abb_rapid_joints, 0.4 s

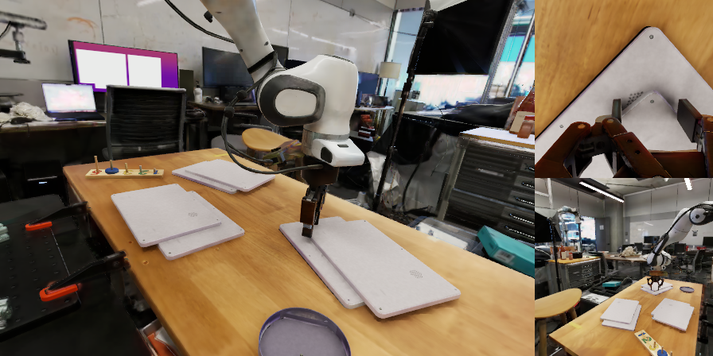R joints -4 40 -19 -110 25 147 28, 574 -233 28, 1 2 -100, 92 40 2, 52. Camera 107 -541 333, 67 66 -34, 72 -69 8
MoveAbsJ [-3.6,39.6,-18.8,-109.7,24.6,146.6,27.8], vmax, fine, tool0;
g_MoveTo 51.7;

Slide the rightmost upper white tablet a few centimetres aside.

MoveAbsJ [-5.0,42.4,-19.5,-105.7,23.6,144.5,27.3], vmax, fine, tool0;
g_MoveTo 51.5;
